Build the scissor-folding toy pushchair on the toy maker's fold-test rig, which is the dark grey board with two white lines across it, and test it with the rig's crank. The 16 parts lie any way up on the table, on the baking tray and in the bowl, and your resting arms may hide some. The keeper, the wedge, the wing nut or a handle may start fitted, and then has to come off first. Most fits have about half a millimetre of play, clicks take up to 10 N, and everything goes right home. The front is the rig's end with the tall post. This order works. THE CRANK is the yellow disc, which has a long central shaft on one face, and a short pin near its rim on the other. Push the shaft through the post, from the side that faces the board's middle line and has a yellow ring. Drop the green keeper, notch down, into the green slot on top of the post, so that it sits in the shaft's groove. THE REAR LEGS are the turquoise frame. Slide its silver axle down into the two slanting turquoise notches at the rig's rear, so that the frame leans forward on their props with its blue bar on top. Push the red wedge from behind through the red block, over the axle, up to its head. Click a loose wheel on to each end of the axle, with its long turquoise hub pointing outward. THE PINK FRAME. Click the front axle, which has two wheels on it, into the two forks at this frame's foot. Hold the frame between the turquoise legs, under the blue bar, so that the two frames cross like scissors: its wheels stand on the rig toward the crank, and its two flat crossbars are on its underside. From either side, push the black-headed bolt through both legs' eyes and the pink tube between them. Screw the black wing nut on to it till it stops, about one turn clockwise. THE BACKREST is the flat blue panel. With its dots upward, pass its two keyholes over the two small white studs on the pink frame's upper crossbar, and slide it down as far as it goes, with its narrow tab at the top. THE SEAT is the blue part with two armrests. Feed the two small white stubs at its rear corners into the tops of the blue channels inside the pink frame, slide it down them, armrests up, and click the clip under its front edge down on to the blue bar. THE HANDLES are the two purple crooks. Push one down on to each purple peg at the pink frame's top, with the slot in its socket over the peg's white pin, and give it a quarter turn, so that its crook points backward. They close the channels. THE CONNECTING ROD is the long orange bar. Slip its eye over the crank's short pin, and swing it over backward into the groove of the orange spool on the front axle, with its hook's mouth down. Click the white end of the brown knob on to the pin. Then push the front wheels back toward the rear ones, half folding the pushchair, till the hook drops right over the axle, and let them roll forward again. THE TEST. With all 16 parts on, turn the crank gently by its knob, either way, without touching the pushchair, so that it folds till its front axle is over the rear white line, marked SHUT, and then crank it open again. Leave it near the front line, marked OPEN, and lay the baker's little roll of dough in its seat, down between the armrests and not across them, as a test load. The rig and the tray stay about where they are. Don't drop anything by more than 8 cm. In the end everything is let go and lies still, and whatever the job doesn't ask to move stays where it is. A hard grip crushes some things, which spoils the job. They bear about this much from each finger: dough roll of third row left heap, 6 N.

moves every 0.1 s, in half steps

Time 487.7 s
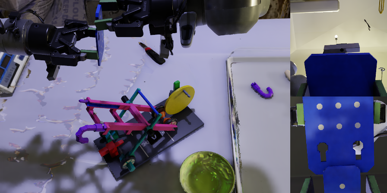C550 R466595388400509504495500400064e592553291 L467615388599514493507501600075e422547291

R502498496
R501500494
R501500494
R501502492
R501500494
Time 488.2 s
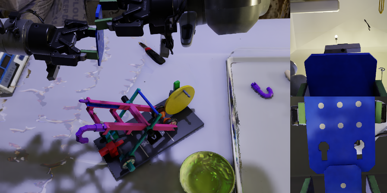C550 R466595388400509504496500400064e592554291 L467615388599514493507501600075e422547291

R501500494
R502500496
R502500496
R502502496
R504502496
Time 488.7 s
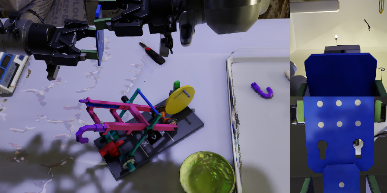C550 R465594388401509504496501400064e592553291 L467615388599514493507501600075e422547291

R504504498
R504504498
R504506498
R504506498
R504506498
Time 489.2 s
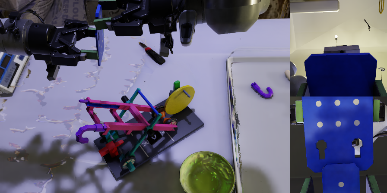C550 R466594388401510504496500400064e592553290 L467615388599514493507501600075e422547291

R504504498
hold
hold
hold
hold
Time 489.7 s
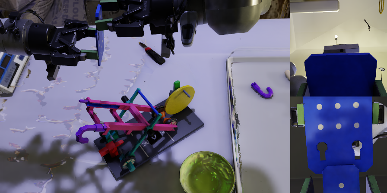C550 R466595388401510504496500400064e592553290 L467615388599514493507501600075e422547291

hold
hold
hold
R498498500500500502460
R498498500500500502460
R500498500500500502460
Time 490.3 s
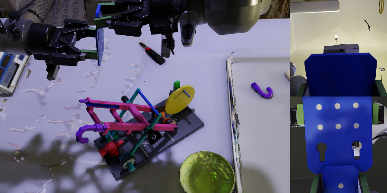C550 R466595388401510504496500400045e592553290 L467615387599514493507501600075e422547291

R500498500500500502460
R500498502500500502460
R500498502500500502460
R500498502500500502460
hold
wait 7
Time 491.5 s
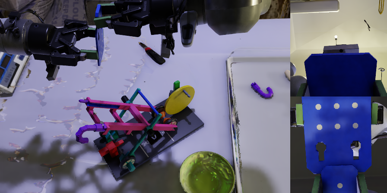C550 R466595388401510504496500400042e592553290 L467615387599514493507501600075e422547291

L500500500500500500514
L500500500500500500514
L500500500500500500514
L500500500500500500510
hold
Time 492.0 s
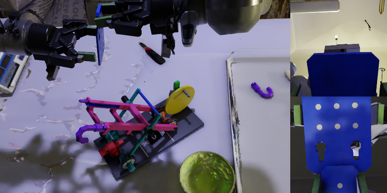C550 R466595388401510504496500400042e592553290 L467615387599514493507502600088e422547291

hold
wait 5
L473498505
L447494506
L432496494514516504460
L427496483526534505460
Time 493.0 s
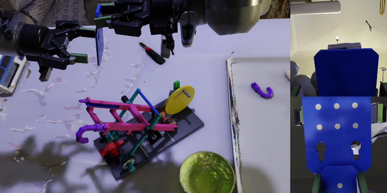C550 R466595388401510504496499400042e592553290 L462615386599515493507501600088e421547290

R529506495506492483490 L448504476539552507460
R556514490510482465490 L471516474548564506464
R584522486514474447490 L489526477552570506480
R602526486513474437490 L499530476552572506488
R609526483514474431490 L505528474554574506500
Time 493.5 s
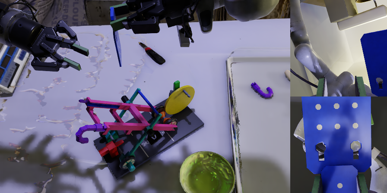C550 R476597386404527492511508401042e592552289 L456617375587530461546474585036e419550296

R607528478515474427490 L505526472554574506500
R608528476517476427490 L504522470554574506500
R607528478517476427490 L502522470554574506500
R609528481517476427490 L502520468554572506500
R609528483517476427490 L502518464554572506500
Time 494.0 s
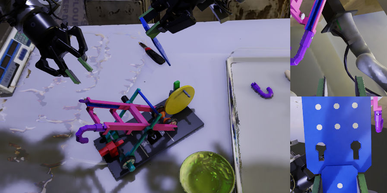C550 R494602382424562480534511407042e590550285 L456622367561551440579456543036e423551298

R608526487516478429490 L505516460554572506500
R608524487516478429490 L505518460558570507500
R610522487516478429490 L507522459558570507500
R612518489519478428490 L508526453558570507500
R583510494515488445490 L506526446558570507500
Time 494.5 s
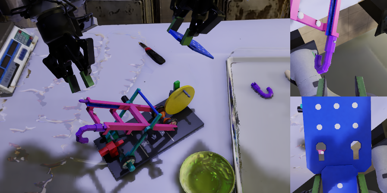C550 R512608379456587476555504416042e588550285 L456624360530574440588455488036e430545287

R555500498510498463490 L507526444558570507500
R536496500507504477490 L505528442557572509500
R532498502504506480490 L503528442559572509500
R530498504504506482490 L502526448553564508500
R528500503504506482490 L500522452547558508500
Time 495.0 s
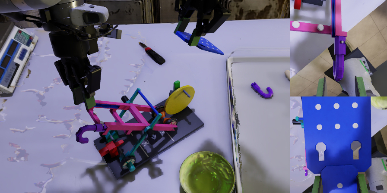C550 R515608379464591477557502418042e587549284 L457628351504592461575471440036e437540264

R520496502504506486490 L498516468532538504500
R512494499501504490490 L496510481520524502500
R506496499501502494490 L498508496510512499500
L501508508506508499500
L503506512504506498500
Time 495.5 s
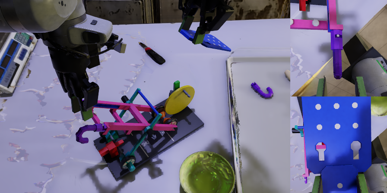C550 R517607379469593480555500416042e585548283 L456629346498595470568479430036e438541251

R500504502 L505504513504506498500
R500504502 L505502509
R498504500 L505502507
R496504500 L504502502
R496504500
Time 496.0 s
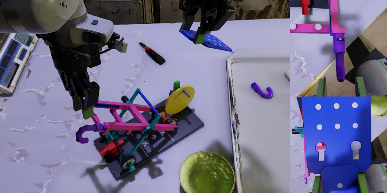C550 R518607379469593479555500416042e585548283 L457630347498596472566480428036e438541251

R496504500
R496504500
R496504500
R496504500
R496502500
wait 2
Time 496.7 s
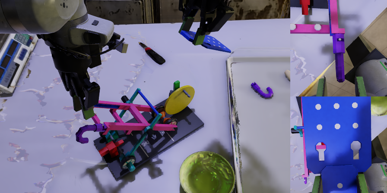C550 R517608379469593479555499417042e586549283 L457630347498596472566480428036e438541251

hold
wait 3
L500520496
L499542490500498502500
L500560484
L500566480
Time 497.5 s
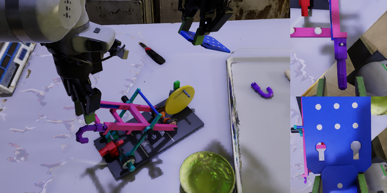C550 R517608379469593479555499417042e586549283 L457634347498596472566480428036e438540251

L500562480
L500554480
L502534486
L501516490
L503504494
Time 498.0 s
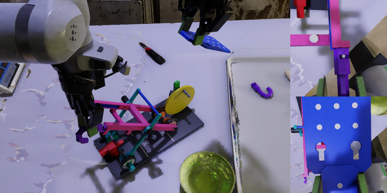C550 R517608379469593479555499417042e586549283 L456643344497596471566480428036e438540252

L504500496
L504498496
L504498496
L502498496
L502498496
L502498496
L502498496
hold
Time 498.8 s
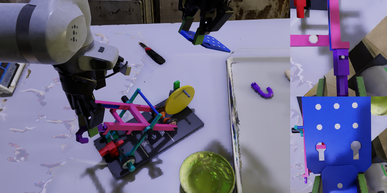C550 R517608379469593479555500417042e586549283 L456644344497596471567480428036e438540252

hold
hold
hold
hold
hold
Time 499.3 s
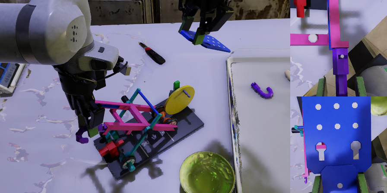C550 R517608379469593479555500417042e586549283 L456643344497596472567481428036e438541251

hold
hold
hold
hold
hold
L502502502498498498464
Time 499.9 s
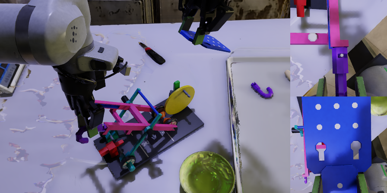C550 R517608379469593479555500417042e586549283 L456643344497596472567481428036e438541251

L502502502498498498464
L502502502498498498465
L502502502498498498480
L500502502498500498487
L500502502498500498487
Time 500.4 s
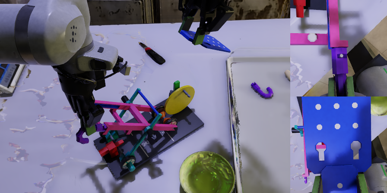C550 R517608379469593479555500417042e586549283 L456643344498596472567481429013e438541251

L500500502498500500487
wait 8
L502498500489490493490
L504498500479478487490
L504498500468466480490
L504498500460458477490
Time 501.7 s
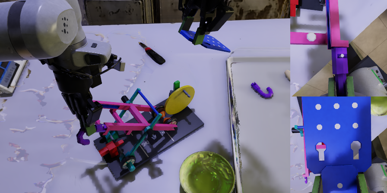C550 R517608379469593479555500417042e586549283 L457643343508593463573470438013e437540256

L504496500456456477490
L506496503454454477490
L508494503454454477490
L508492503454454477490
L508492503454456477490
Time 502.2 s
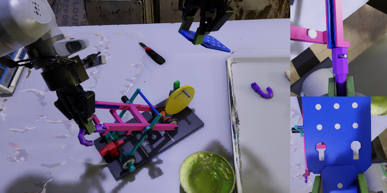C550 R517608379469593479555500417042e586549283 L457643343533578447578446469013e433541271

L508492503456456477490
L508492503456456479490
L508492503456456479490
L507492505454456477490
L505494505454456477490
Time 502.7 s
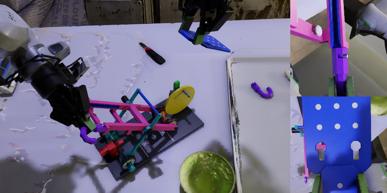C550 R517608379469593479555500417042e586549283 L458642343563552442570429511013e428544283

L505494505456458477490
L504496502458460479490
L504496502471472487490
L506498501483484494490
L508498499492492501490
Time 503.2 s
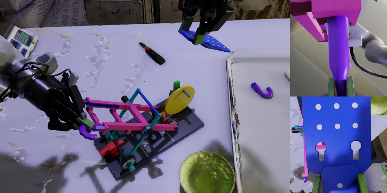C550 R517608379469593479555500417042e586549283 L457642344578532446556426537013e423547290

L508498499496494504490
L508498499498496504490
L508498499498496504490
L506498499
L506500499
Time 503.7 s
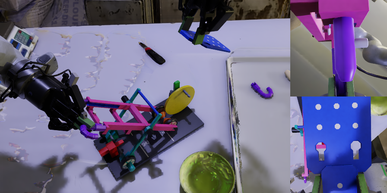C550 R517608379469593479555500417042e586549283 L458642344578531447556427539013e423547291

L506500499
L504500498
L500496496
L495494495
L487484490
L478476485
L472466479
L467460472
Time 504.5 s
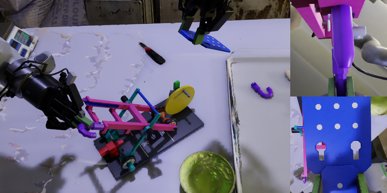C550 R517608379469593479555500417042e586549283 L456640344579532448556427540013e423547289

L462456467
L460456465
L466468468
L473480469502504504490
L481490470501506506490
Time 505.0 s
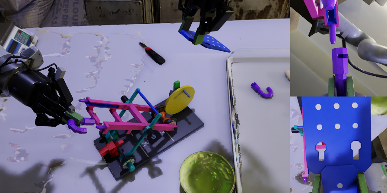C550 R517608379469593479555500417042e586549283 L453634344581532450554426541013e423545286

L486494468499508506490
L488498466500508504490
L488498466498508504490
L491498471500506504490
L492496479
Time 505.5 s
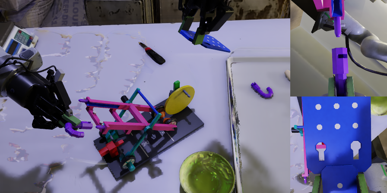C550 R517608379469593479555500417042e586549283 L451634341579533448556427540013e423545284

L495496489
L496498496
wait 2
L500504502
L500504502
L500502504
L500502504
L500502504
L500502504
L500502504
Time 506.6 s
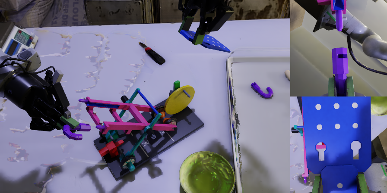C550 R517608379469593479555500417042e586549283 L451633339579534448557428539013e423544283

L500502504
L500502504
L500502504
L500502504
L500502504
L500502504
L500500504
L500500504
L500498504
L500498504
hold
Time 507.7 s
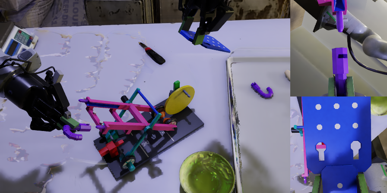C550 R517608379469593479555500417042e586549283 L451634339579533448557427539013e423544283

hold
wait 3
R479512493 L483484504514494504490
R455524487 L467468508527488509490
R418542478 L442442511550478518490
R386556473 L426420509566470524490
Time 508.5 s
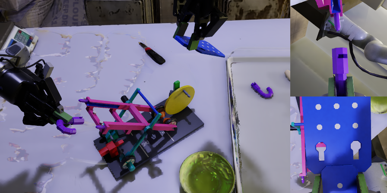C550 R512611377469592478556499417042e585549283 L445631343580541456556424533013e424543277

R365564468 L419404503577464529490
R357568465 L418402492581462532490
R359570469 L423410487583462532490
R360572475 L427418487581462532490
R361574480498504500490 L439434489571466527490
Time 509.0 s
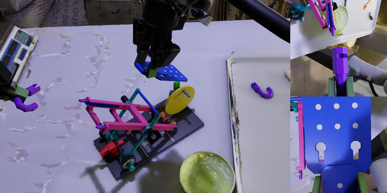C550 R491621369469593479556500417042e580549284 L429613347576564496564424511013e433540249

R359576481 L449444490564470522490
R357576483 L475470491543480513490
R357578485 L495488493525488507490
R363574486 L508502499514492502490
R369570487 L512508503508494499490
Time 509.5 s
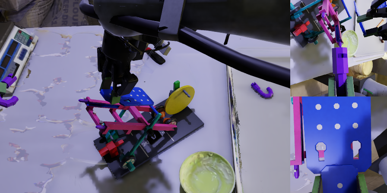C550 R467635360469593478556499417042e574555293 L421605345568570521572430500013e441545233

R392558493 L512508503506496499490
R414550498 L512504503506496497490
R441534507 L512500501506496497490
R460520515 L510498499
R470510519 L508496497
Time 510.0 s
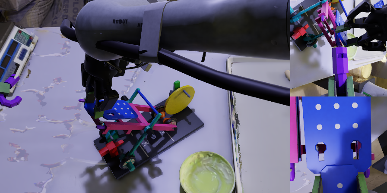C550 R457642357469592477557498418042e569559297 L422607346569568524571429499013e441545232

R472506519 L504496496
R472506517 L502496498
R472508515
R473508511
R477508507 L498502504
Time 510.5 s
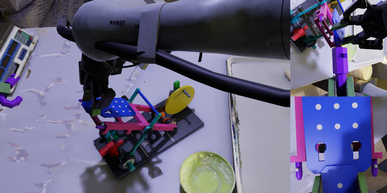C550 R455642359469593478555499417042e568560299 L423606345569568525571429499013e443546230

R487506505 L498502502
R496502502
hold
R504494498
R504494496
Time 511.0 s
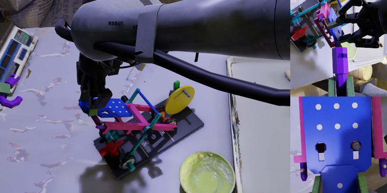C550 R453643360468592478555499416042e567562301 L423606345569568525571429499013e443546230

R506496497
R506498497
R508498497
R508498497
R508500497
R508500497
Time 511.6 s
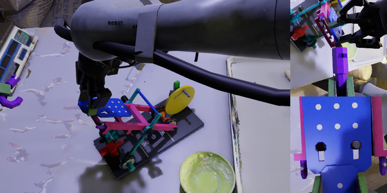C550 R453643360468592478555499416042e567562301 L423606345569568525571429499013e442546230

R508500497
R508500497 L498496502
R507500495 L498496502
R507502495 L498496502
R505502495 L498496502
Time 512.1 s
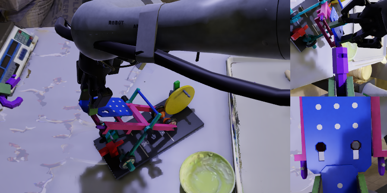C550 R454643360468592478555499416042e568562300 L423606345569568525571429499013e442546231

R502502496 L498496502
hold
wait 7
R496504496
R495508491
R495508491
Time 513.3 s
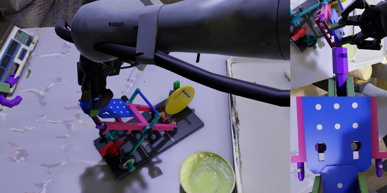C550 R454643359469593478555499417042e568562300 L422606346569568525571429499013e442545231

R495506493
R494502497
R494500499
R494500499
R494500501
R494500501
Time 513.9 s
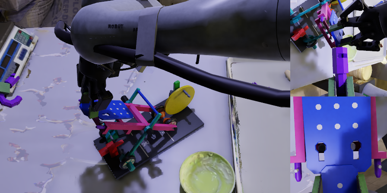C550 R454644358469593478555498417042e568562300 L422606346569568525571429499013e442545231

R496500502
hold
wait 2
R496504498
R493506495
R491510493
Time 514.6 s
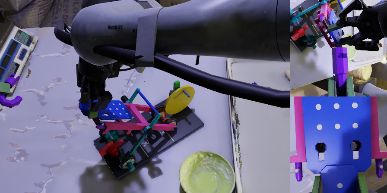C550 R453644358469592478555499416042e568562300 L422606346569568525571429499013e442545231

R489512493
R489512495
R489514495
R486516496
R487520494
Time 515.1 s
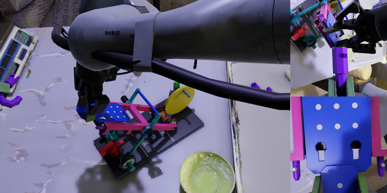C550 R452645357468592479555499416042e567562300 L422606346569568525571429499013e442545231

R488520497
R490518499
R494516499
R496514502
R496514502
R496514502
